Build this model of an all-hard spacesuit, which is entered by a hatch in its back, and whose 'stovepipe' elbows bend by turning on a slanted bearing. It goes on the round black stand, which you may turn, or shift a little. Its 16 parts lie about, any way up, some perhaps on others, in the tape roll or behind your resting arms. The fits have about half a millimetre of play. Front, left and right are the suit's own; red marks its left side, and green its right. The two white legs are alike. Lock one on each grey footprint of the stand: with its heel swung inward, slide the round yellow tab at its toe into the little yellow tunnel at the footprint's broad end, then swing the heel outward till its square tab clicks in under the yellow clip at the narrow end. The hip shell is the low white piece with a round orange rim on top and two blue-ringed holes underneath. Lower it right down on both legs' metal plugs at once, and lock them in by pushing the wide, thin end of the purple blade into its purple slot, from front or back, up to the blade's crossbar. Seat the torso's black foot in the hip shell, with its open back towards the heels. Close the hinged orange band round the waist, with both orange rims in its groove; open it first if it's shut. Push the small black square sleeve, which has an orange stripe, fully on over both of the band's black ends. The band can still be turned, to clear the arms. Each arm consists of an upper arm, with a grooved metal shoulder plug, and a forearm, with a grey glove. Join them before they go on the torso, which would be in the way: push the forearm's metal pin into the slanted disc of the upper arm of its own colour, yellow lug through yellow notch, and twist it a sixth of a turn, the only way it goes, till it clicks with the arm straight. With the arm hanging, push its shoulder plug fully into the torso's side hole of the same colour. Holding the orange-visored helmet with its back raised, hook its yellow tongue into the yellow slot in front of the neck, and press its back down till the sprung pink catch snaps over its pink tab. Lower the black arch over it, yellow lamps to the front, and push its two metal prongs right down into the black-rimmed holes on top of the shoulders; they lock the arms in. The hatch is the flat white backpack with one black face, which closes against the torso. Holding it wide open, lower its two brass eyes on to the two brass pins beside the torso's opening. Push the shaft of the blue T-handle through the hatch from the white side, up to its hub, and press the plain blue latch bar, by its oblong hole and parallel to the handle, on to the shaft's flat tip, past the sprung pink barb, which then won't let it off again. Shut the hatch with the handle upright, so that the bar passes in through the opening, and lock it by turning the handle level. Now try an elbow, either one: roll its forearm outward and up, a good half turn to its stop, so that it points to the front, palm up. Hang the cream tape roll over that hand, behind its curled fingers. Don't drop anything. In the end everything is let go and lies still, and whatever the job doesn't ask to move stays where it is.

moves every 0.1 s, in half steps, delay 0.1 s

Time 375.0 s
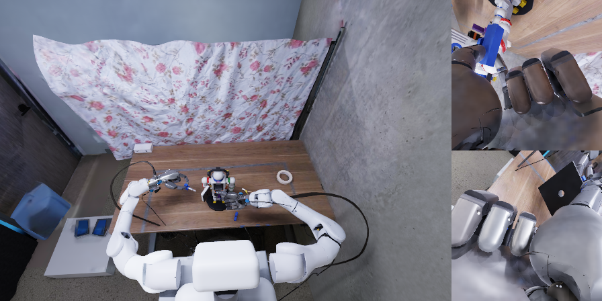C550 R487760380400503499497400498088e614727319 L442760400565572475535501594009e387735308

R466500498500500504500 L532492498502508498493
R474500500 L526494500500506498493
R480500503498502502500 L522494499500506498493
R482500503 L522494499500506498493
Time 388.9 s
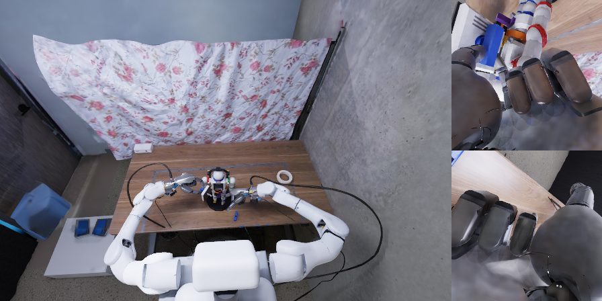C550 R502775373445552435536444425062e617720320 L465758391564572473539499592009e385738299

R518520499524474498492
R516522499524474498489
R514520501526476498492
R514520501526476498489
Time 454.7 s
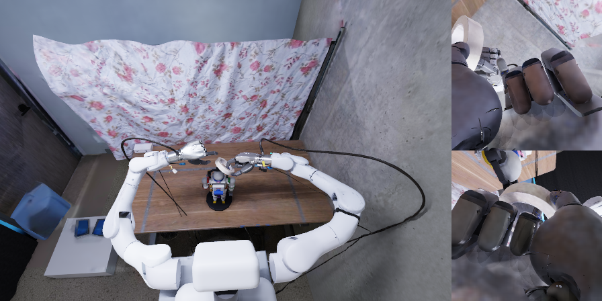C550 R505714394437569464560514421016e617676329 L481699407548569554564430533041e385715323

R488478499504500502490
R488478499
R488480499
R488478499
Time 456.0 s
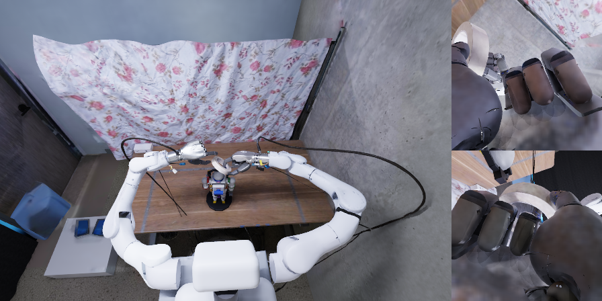C550 R501710392437569465560515421016e617674329 L481699407548569554564430533041e385715323

hold
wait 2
L508514507498496500500
L513524513496494498500
L513528509
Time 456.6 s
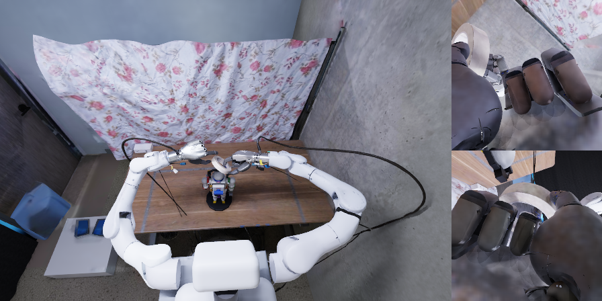C550 R502710393436569465560516421016e617674329 L482700408548569554562430535041e385716323

L511524509
L511518509
L509516509
L505512508
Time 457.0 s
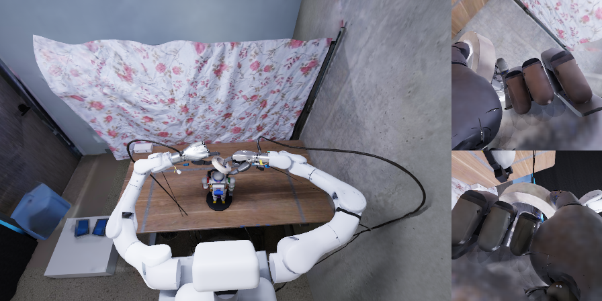C550 R502710393436569465560516421016e617674329 L484704410548570554562430535041e387718324

L505512508
L506512506
L508508501498500500486
L508508499498498500486
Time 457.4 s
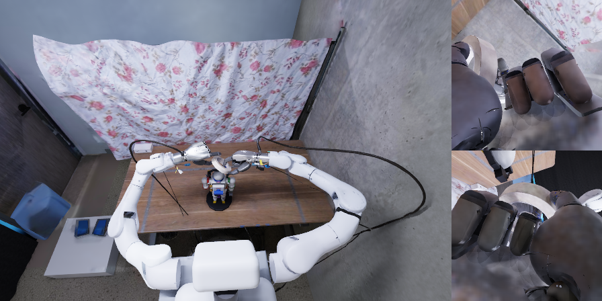C550 R502710393436569465560516421016e617674329 L486705411548570553562430536032e387719324

L506508498500498500486
L502506496500500500490
L500500498500500500480
L500500498500500502480
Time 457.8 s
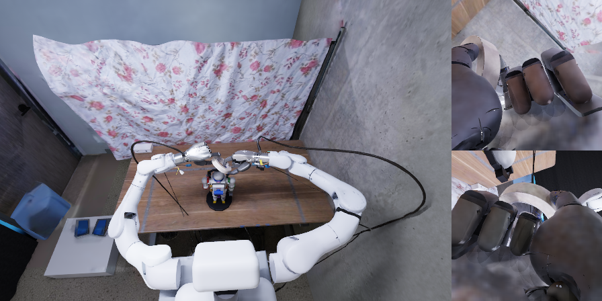C550 R502710393436569466559516421016e617674329 L486706411548570554561430537022e388720324

L500500498500500502480
hold
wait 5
R500500500500500500514
R502498502500500500506
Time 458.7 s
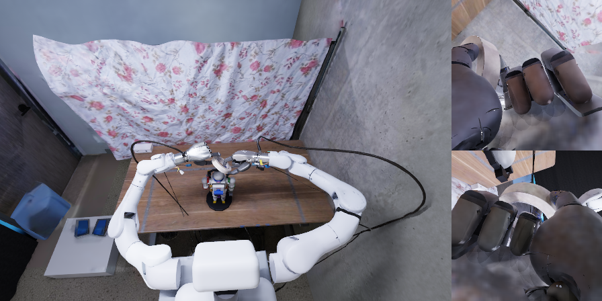C550 R502710393436569466559516421016e617674329 L486706411547570554562431537022e387719324

R506498504500500500517
R509500509500500500515
R513488511500500500508
R517478513
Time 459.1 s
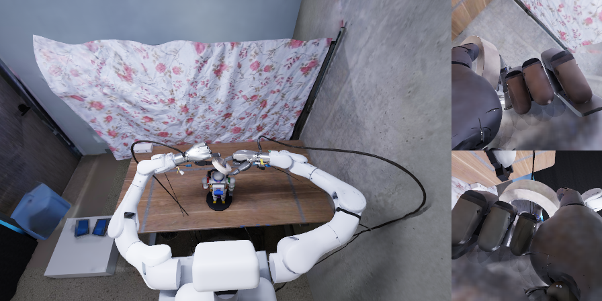C550 R503709393436569465560515422033e617674329 L487706410547570553562431536022e387719324

R519468513
R519466513
R519466513
R519466515
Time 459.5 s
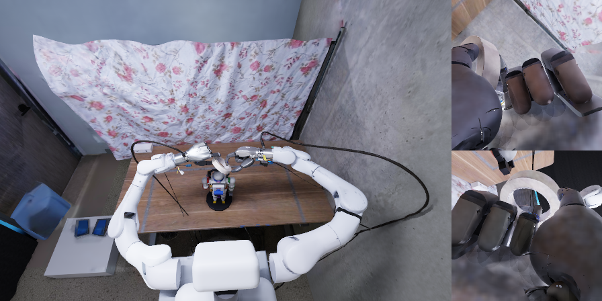C550 R506702395437569464560515422033e617672329 L487706411547570553562431536022e387719324

R513480511
R506492506
R502500502
R502500504
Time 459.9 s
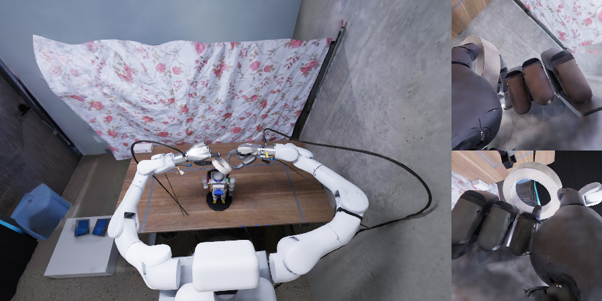C550 R508700396436569465560516422033e617672328 L486706411547570553562431537022e387719324

R504500504
R502502502
R502500502
hold
R519500513496504498500 L491518517492492499490
R536500527492508495500 L484536535484484501490
R540524537490512495500 L481540541478482502490
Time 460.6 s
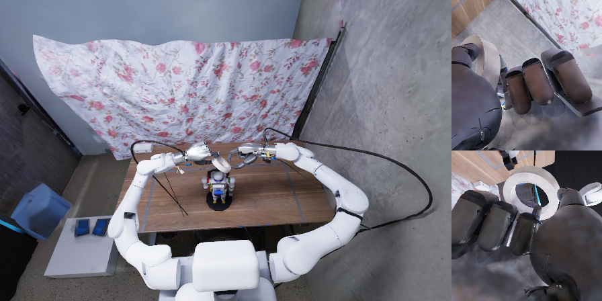C550 R511700398437569465558513420033e617672328 L484708414544573553560433544022e387719324

R536548536490514495500 L483526537478484502490
R530558528490512493500 L486512533484486503490
R530560526488510493500 L486518533484486505490
R528562528488510495500 L486530535482484505490
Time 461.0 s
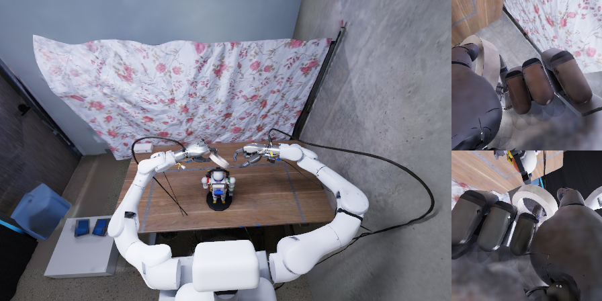C550 R517708405436569466552506415033e617674328 L481713422537581546555441559022e388719325

R528568528488512495500 L488534535482484505490
R528570526488512493500 L490544533482486505490
R528568526488510493500 L487552537481486507490
R528566528490510495500 L487556537481486507490
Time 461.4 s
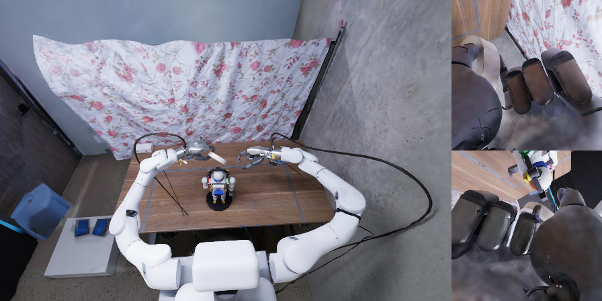C550 R523721410436569466545498411033e617676329 L477721430528588539549452573022e389719327

R526568528490510495500 L490556533484488505490
R528570526488510495500 L490560533484488505490
R526568526488510495500 L490562533481488507490
R528568526490510493500 L490562531483488507490
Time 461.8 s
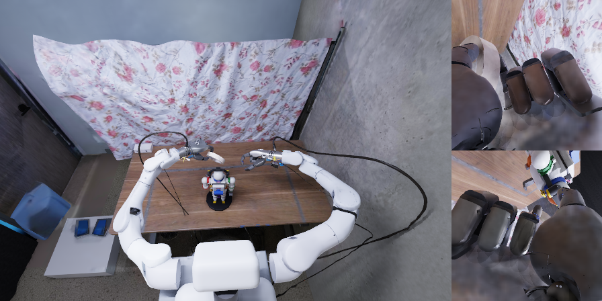C550 R528733416436569466539490408033e615679332 L474733437521593530544464583022e392720330

R528570526490510493500 L490562531483488507490
R528570526490510495500 L492566528483488507490
R526570526488510495500 L492566528485488507490
R526570524488510493500 L492568526483490507490
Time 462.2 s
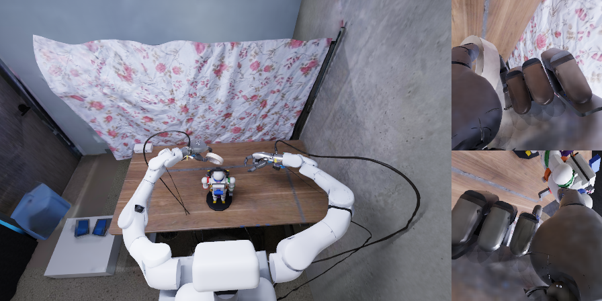C550 R534745422436569466532484407033e613683336 L471745443514597521537475590022e396720333

R526570524488510493500 L492566526483490507490
R528570524488510493500 L494566526485490509490
R530572524488510493500 L495568522485490509490
R528570524488512493500 L495568520485490507490
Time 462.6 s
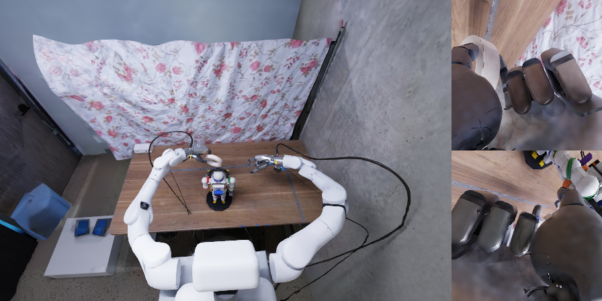C550 R539757427436569466524476406033e610687340 L468759448507599511531487594022e401721337

R525564522488510493500 L493562512487490507490
R519554519490508495500 L494552504489492507490
R515544515492508495500 L496544500492494505490
R513538511494506498500 L498538498492496503490
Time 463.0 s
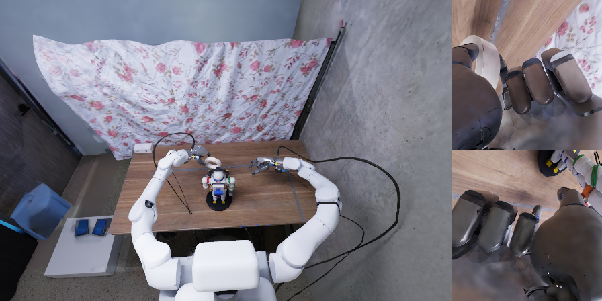C550 R544767431436569466517469406033e607691343 L466769450502600504525496597022e404722339

R508522507e496520504 L500526496
R506520504498502498500 L501516490498500502490
R506518506496504498500 L499512486498500502490
R508518507 L497512482
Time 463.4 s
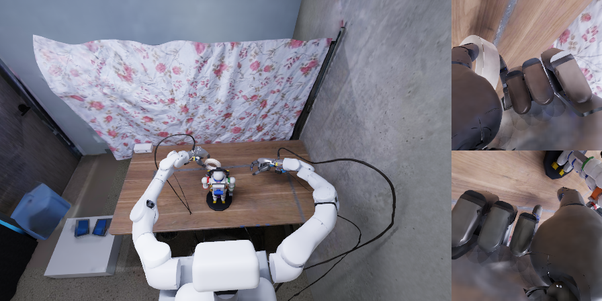C550 R546771433436569466514467407033e606694344 L465773449500600501523499597022e404723338

R506518504 L497510484500498502490
R504516504498502500500 L499508486
R504518504 L501510484
R504516504496502498500 L499510486498500502490
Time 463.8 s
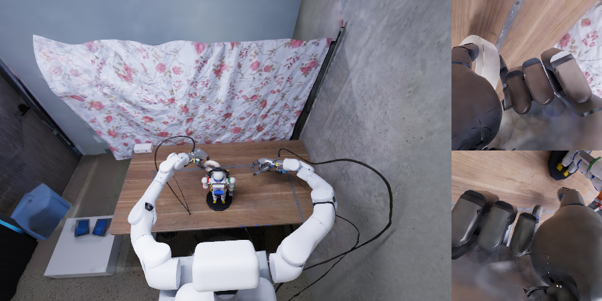C550 R547774434436569466513466407033e605696345 L465774447500600501522499597022e403724337

R502510500 L499508490
R500504500 L502502496
hold
hold
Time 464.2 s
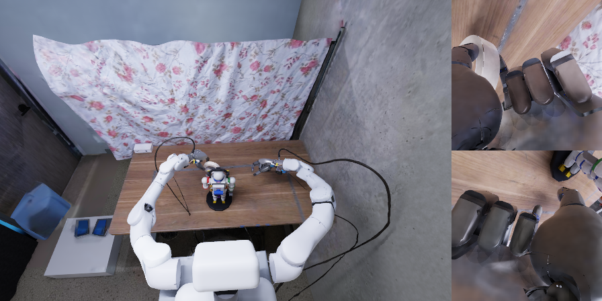C550 R547775434436569465512464407033e604696345 L464775446499600500522500598022e402725335

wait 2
L497500488
L492500477500496500490
L488500473
L492500469500496500490
L494502470
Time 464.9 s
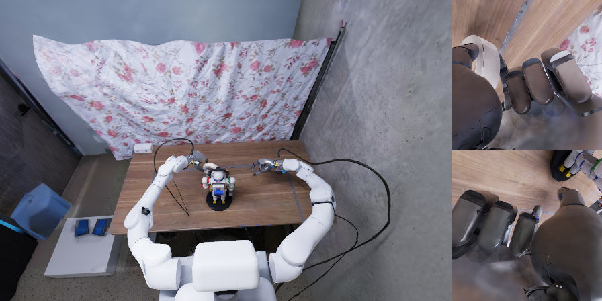C550 R547775434436569465512464407033e604696345 L462774441499600500519500598022e398727331

L494502470
L494502470
L494502472
L496502470
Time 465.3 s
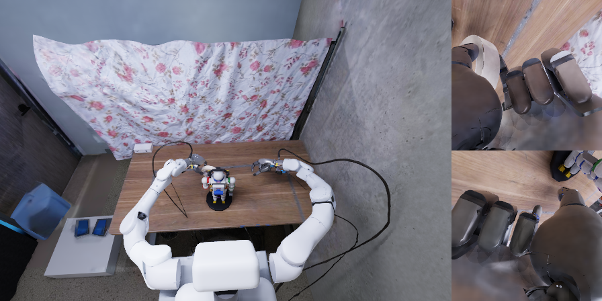C550 R547775434436569465512464407033e604696345 L461774435499600500519500598022e395728326

L496502470
L497502482
L497510488
L499516490
